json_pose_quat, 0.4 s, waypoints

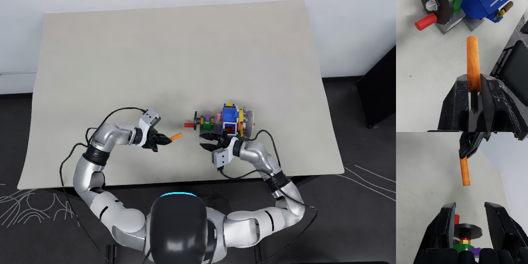R 277 -52 169, 33 89 -32, 65 3 76, 29. L 286 64 151, 9 -74 -67, -66 -55 51, 11. Camera -10 -36 1051, 34 0 -94, -1 -100 -1
{"right": {"position": [0.277, -0.052, 0.169], "rotation": [0.084, -0.391, -0.713, -0.576], "gripper": 0.029}, "left": {"position": [0.286, 0.064, 0.151], "rotation": [0.362, 0.861, -0.307, 0.183], "gripper": 0.011}}

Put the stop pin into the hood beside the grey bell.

{"right": {"position": [0.279, -0.048, 0.168], "rotation": [0.080, -0.390, -0.714, -0.576], "gripper": 0.030}, "left": {"position": [0.286, 0.017, 0.163], "rotation": [0.407, 0.831, -0.354, 0.136], "gripper": 0.000}}
